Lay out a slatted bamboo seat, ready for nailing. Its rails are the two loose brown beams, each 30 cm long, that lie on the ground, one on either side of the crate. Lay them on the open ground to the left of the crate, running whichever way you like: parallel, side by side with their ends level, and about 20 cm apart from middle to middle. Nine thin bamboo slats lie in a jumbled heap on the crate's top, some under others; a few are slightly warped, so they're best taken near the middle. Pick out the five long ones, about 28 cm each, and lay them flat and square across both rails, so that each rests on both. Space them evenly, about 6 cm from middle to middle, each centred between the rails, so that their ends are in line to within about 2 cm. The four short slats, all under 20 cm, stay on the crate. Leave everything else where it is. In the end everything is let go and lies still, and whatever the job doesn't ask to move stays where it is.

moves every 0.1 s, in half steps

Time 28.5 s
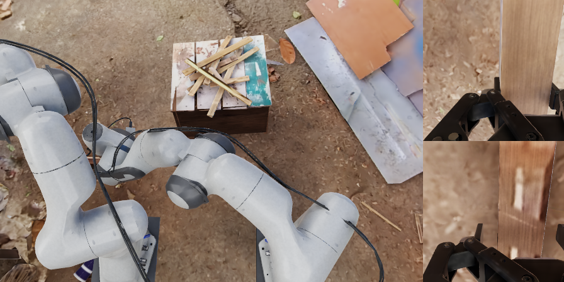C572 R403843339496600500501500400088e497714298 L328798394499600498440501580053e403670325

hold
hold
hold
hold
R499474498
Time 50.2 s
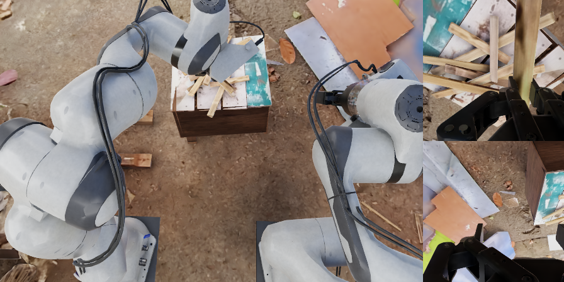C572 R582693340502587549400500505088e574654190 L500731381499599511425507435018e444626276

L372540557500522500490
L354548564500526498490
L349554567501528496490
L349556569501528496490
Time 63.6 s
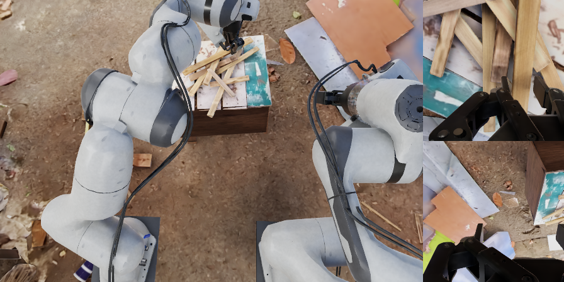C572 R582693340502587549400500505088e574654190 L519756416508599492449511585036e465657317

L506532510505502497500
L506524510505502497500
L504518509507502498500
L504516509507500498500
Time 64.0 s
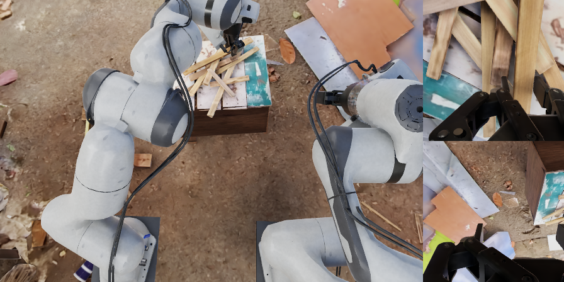C572 R582693340502587549400500505088e574654190 L519758416508599492449511586036e465658317

L504514509
L502512509
L502510509
L502510509
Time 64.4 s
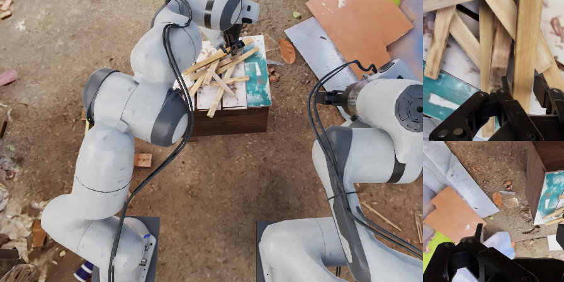C572 R582693340502587549400500505088e574654190 L519759417508599493449510586036e465658317

L501510504
L501506502
hold
hold
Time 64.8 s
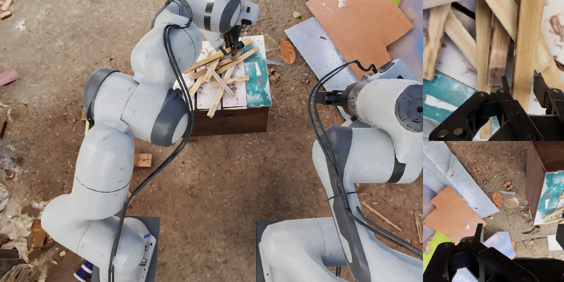C572 R582693340502587549400500505088e574654190 L519760417509599495449509586036e465658317

hold
hold
hold
L500498498500500500464
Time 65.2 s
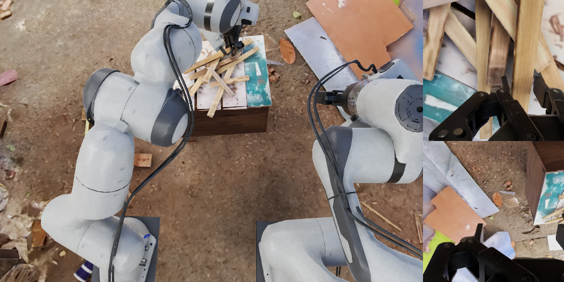C572 R582693340502587549400500505088e574654190 L519760417509599495449509586035e465658317

L500498498500500500464
L500498498500500500466
L500498500500500500476
L500498500500500500479
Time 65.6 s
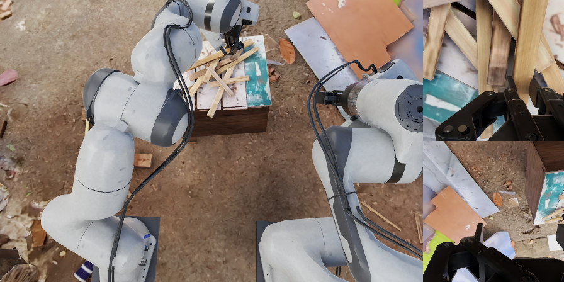C572 R582693340502587549400500505088e574654190 L519760417509599495449509586021e465658317

L500498500500500500479
L500498500500500500479
hold
hold
hold
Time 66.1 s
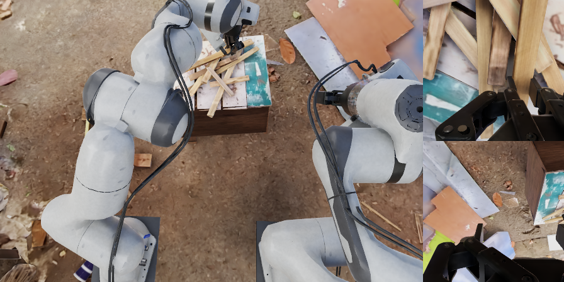C572 R582693340502587549400500505088e574654190 L520760417509599495450509586021e465658317

hold
hold
L498500500
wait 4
L498482500
L498462500
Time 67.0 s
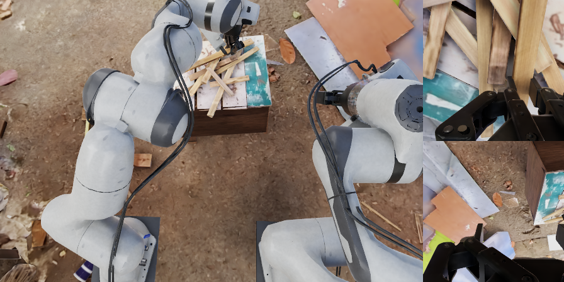C572 R582693340502587549400500505088e574654190 L520759417509599495450509586021e465657316

L498428500
L497400497
L486380490497490503490
L476370488497480503490
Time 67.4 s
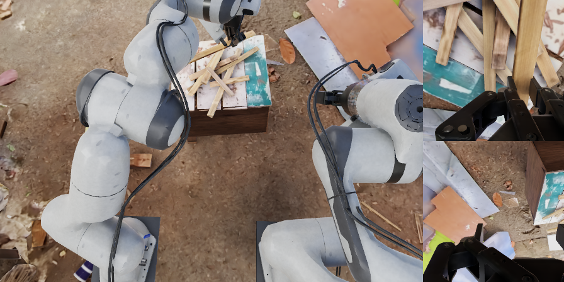C572 R582693340502587549400500505088e574654190 L520746417510599496449508585021e463653314

L459390482497472505490
L446412476499468506490
L441446471499470506490
L440470466497472505490
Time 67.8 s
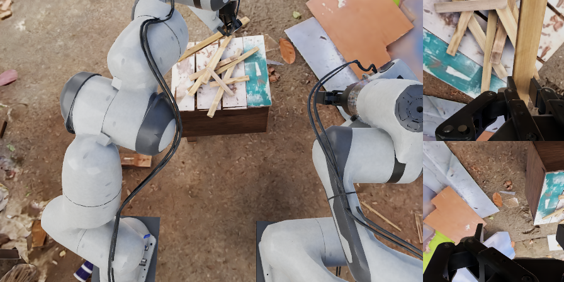C572 R582693340502587549400500505088e574654190 L513732416510599499438507578021e460646308

L456488470497480505490
L472498479497488503490
L487502486499492504490
L496504493499494504490
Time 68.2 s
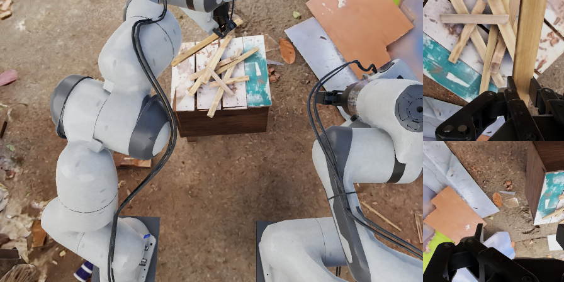C572 R582693340502587549400500505088e574654190 L509731413509600497434508575021e458643305

L499502498
hold
hold
hold
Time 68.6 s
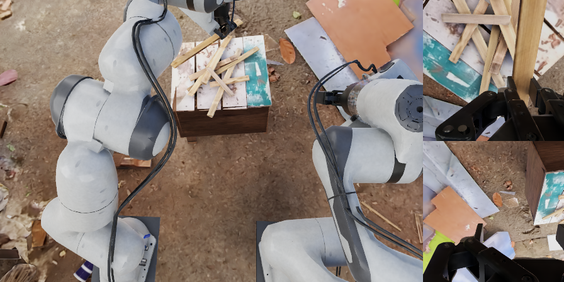C572 R582693340502587549400500505088e574654190 L509731413509600497433508573021e458643305

hold
hold
hold
hold
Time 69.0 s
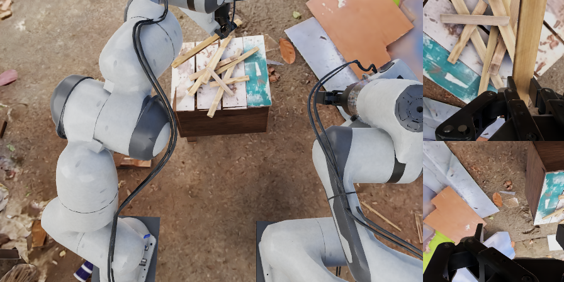C572 R582693340502587549400500505088e574654190 L509731413508600498432507573021e458643305

hold
hold
L470510495502490500490
L438520491502478500490
L393534481504462501490
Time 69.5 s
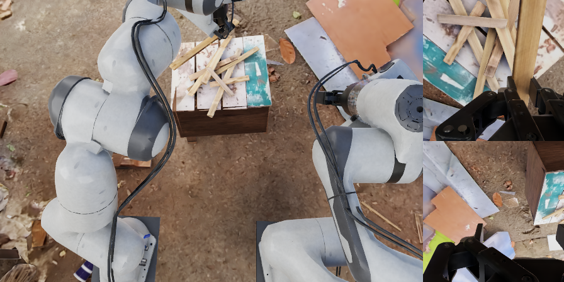C572 R582693340502587549400500505088e574654190 L506733413507600499428506569021e457642304

L356542472504450501490
L332548464506442501490
L322550455506438500490
L321550449506436500490
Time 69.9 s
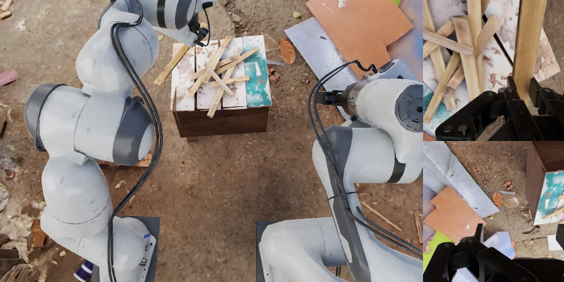C572 R582693340502587548400500505088e574654190 L482740411505600503411503546021e450636299

L322552447506436500490
L323550447508434502490
L327550450508434502490
L331552451508444502490
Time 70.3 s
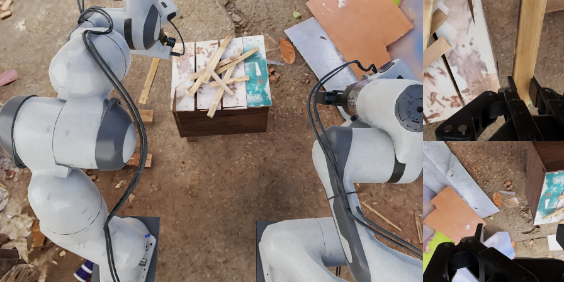C572 R582693340502587548400500505088e574654190 L455749405502600507401500515021e444632294

L332554454506454500490
L335562452504472499490
L339570453502484499490
L347582451502494499490
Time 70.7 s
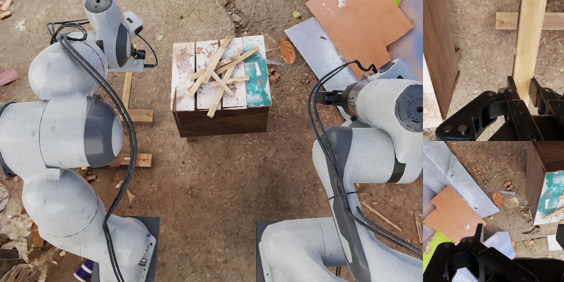C572 R582693340502587548400500505088e574654190 L430758398499600509400499499021e438631293

L355592453
L366608452
L372622451
L387638449
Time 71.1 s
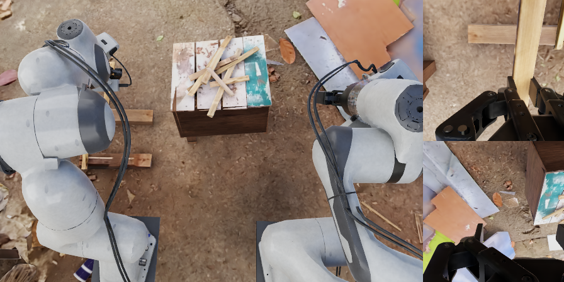C572 R582693340502587548400500505088e574654190 L409773389499600509400499499021e434634298

L398648448
L408656448
L412660449
L424666458
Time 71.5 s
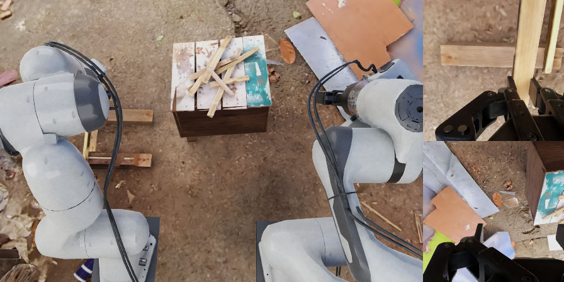C572 R582693340502587548400500505088e574654190 L396794380499600509400500499021e427642309

L433672465
L451666482
L466662498
L477642511
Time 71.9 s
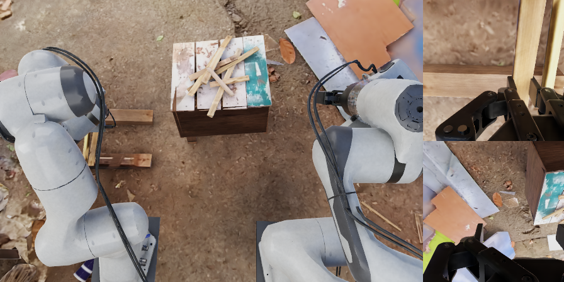C572 R582693340502587548400500505088e574654190 L390816373499600508400499500021e416655320

L485624519
L489596520
L489574520
L487554517
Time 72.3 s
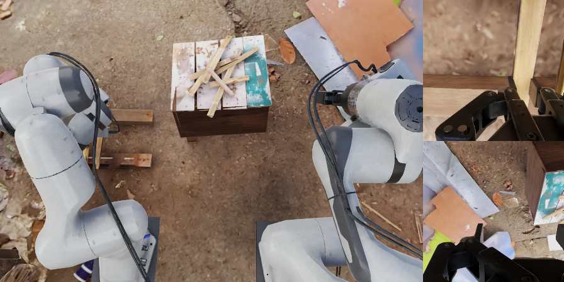C572 R582693340502587548400500505088e574654190 L390829374500600508400500500021e411666326

L486542513
L487530511
L488522507
L488516507
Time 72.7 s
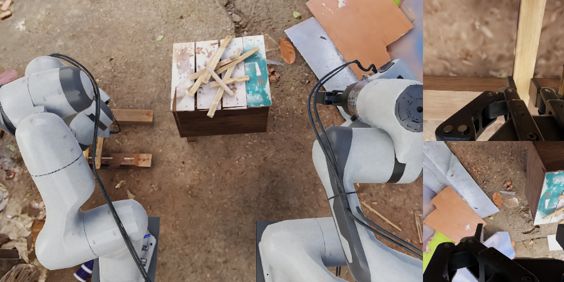C572 R582693340502587548400500505088e574654190 L389831375500600509400500500021e410669327

L488514505
L488514505
L489514503
L491514502
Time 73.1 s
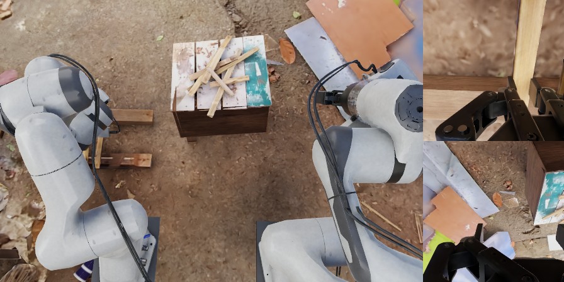C572 R582693340502587548400500505088e574654190 L388832375500600509400500499021e410669327

L493512502
L498506501
hold
hold
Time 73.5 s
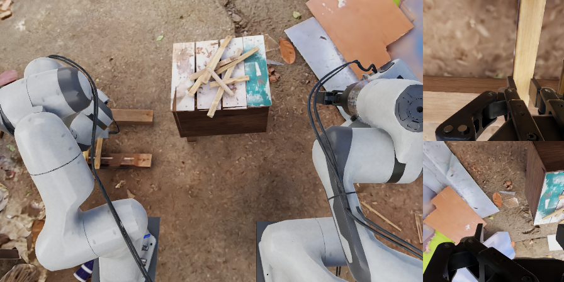C572 R582693340502587548400500505088e574654190 L388834376500600510400500499021e409671327

hold
hold
hold
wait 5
L500496498500500500515
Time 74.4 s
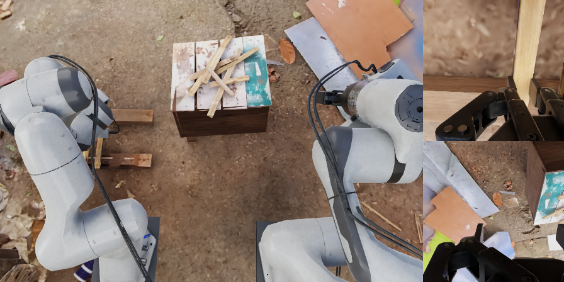C572 R582693340502587548400500505088e574654190 L388834376500600510400500499021e409671327

L500496498500500500515
L500496498500500500515
L500498498500500500514
L500498498500500500506
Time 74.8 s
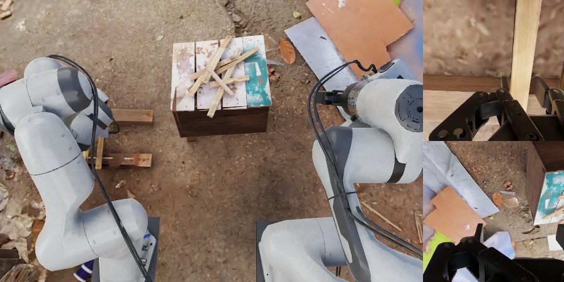C572 R582693340502587548400500505088e574654190 L388833376500599510400500499036e409671327

hold
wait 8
L500474500
L500448500
L500404500
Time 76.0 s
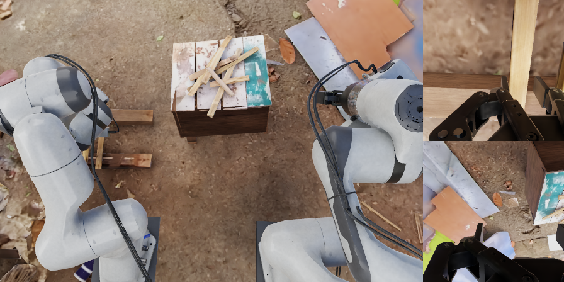C572 R582693340502587548400500505088e574654190 L387830376499599511400500499036e410668326

L503370497
L510338492
L521318491495500497500
L538308489491504496500
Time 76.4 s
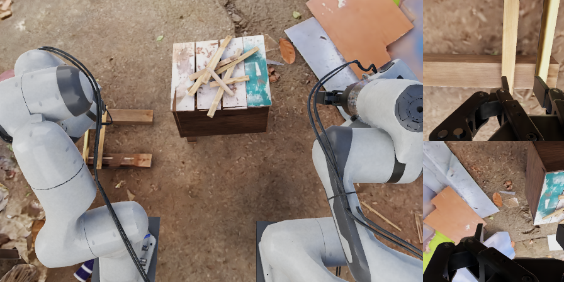C572 R582693340502587548400500505088e574654190 L387810378499599512400499500036e417652317

L552308488489508495500
L565312489489512495500
L571316489489512495500
L573322489488512497500
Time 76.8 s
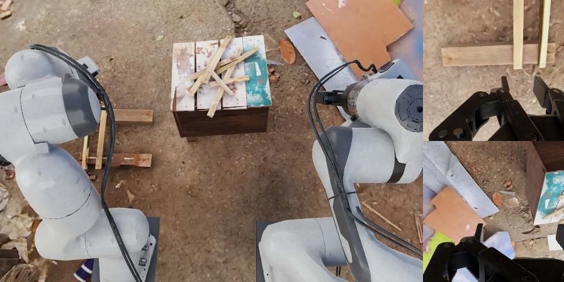C572 R582693340502587548400500505088e574654190 L395782380502600509400501507036e427636300

L570324491488512497500
L574328494490512500500
L577332497490510500500
L592344504490510500500
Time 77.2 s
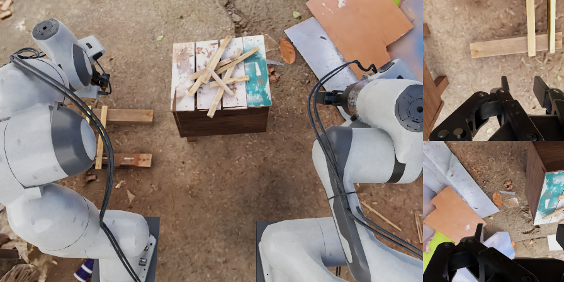C572 R582693340502587548400500505088e574654190 L408758381505600506401504515036e430627282

L602354513489510501500
L620376524489512503500
L632394531489512503500
L643422538488512505500
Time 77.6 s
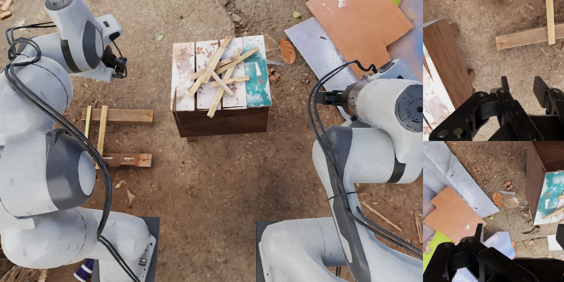C572 R582693340502587548400500505088e574654190 L428739383507600503403507522036e432625273

L648442541488512505500
L653468547488512505500
L656486552488510505500
L659502556488510505500
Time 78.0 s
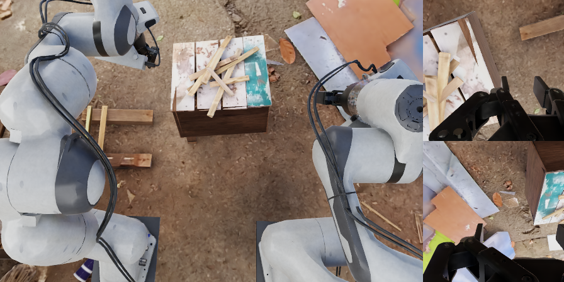C572 R582693340502587548400500505088e574654190 L453733387507600501405507530036e436625275

L662512561487510503500
L664514562487510503500
L663514564487508503500
L654514561489508503500
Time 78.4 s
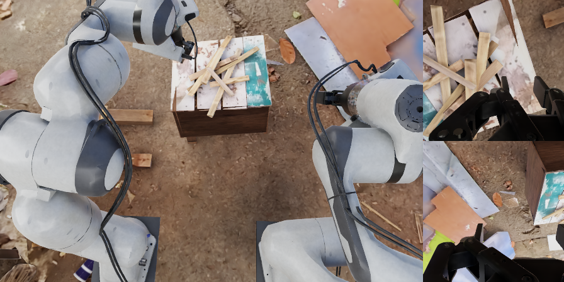C572 R582693340502587548400500505088e574654190 L478734393507600497407508537036e442629285

L642512560489506501500
L620512555489504501500
L603512551489504501500
L578510542491502502500
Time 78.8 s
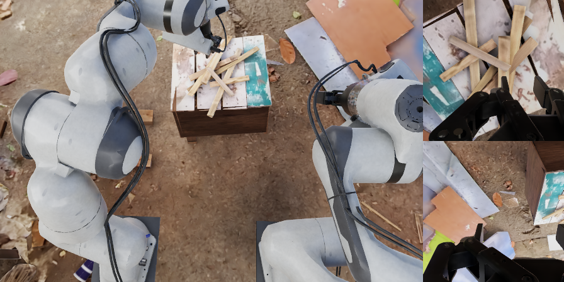C572 R582693340502587548400500505088e574654190 L496735398508600494410509542036e448633294

L563508538493500502500
L538508528493498504500
L519506521493496504500
L508504518495496505500
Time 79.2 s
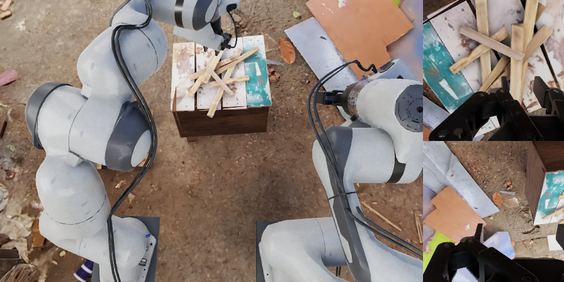C572 R582693340502587548400500505088e574654190 L503735400508599493410510543036e451636299

L502504515495496505500
L501504513495496505500
L499504512495496505500
L501506513497496503500
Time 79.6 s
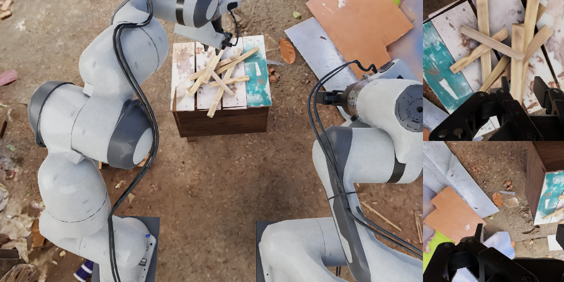C572 R582693340502587548400500505088e574654190 L503735401507599491410510542036e452637300

L499504512
L498502510
L497498505
L496496501
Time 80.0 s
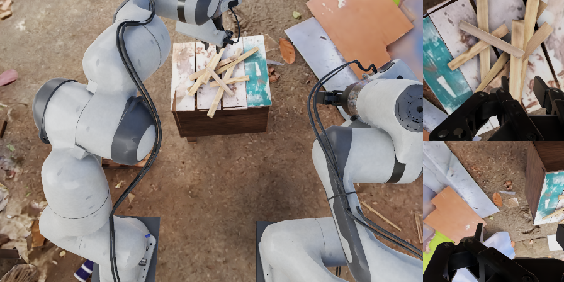C572 R582693340502587548400500505088e574654190 L503736402507599491409510541036e452639302

L496496499
L497498497
L497500497
L497500497
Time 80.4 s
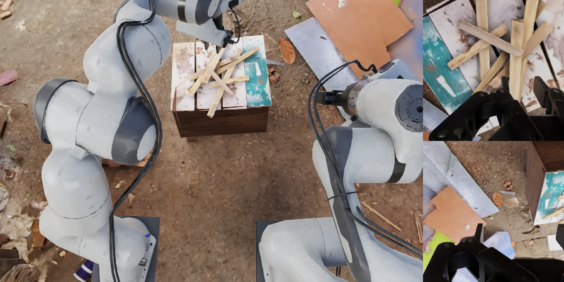C572 R582693340502587548400500505088e574654190 L503736402506599491409510541036e453639302

L497500497
L497500497
L497498495
L497498495
L505510481505470503500
L513522466509438506500
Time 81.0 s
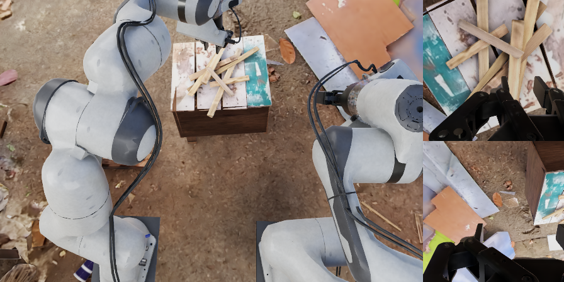C572 R582693340502587548400500505088e574654190 L503736402506599492406508534036e453638301

L522532454515416508500
L526538445518406509500
L524540444520400509500
L520540445520398509500
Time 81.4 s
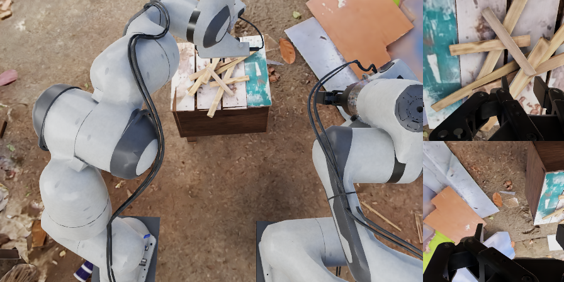C572 R582693340502587548400500505088e574654190 L507742395500600500401500488036e455636296

L512546453521398507500
L507552463521398507500
L500560477517418504500
L497566489514440501500
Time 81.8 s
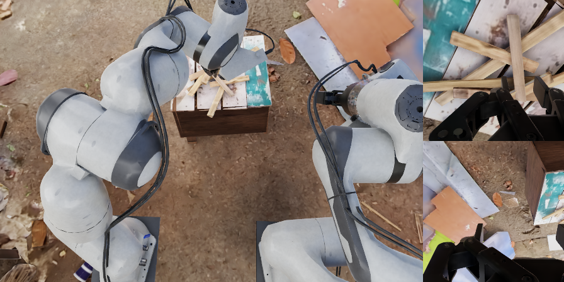C572 R582693340502587548400500505088e574654190 L509750389493600506417497444036e457635292

L496560501511466499500
L496556509509482498500
L499544512507492498500
L503534513505496497500
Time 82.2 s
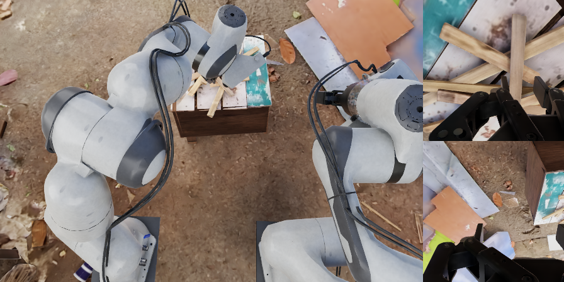C572 R582693340502587548400500505088e574654190 L507757388491599507424498435036e458636293

L505524512505500497500
L507518512505500497500
L508514510505500497500
L508512510505500497500
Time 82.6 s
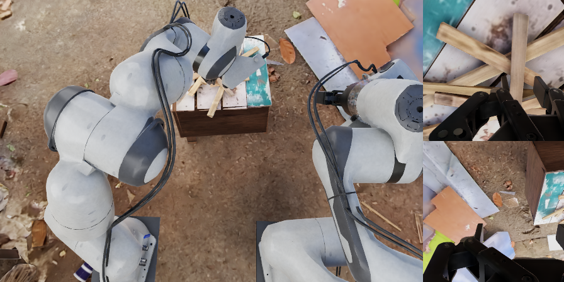C572 R582693340502587548400500505088e574654190 L507758388491599507424498435036e459636294

L508510510505500497500
L508510510505500497500
L508510510505500497500
L506508508
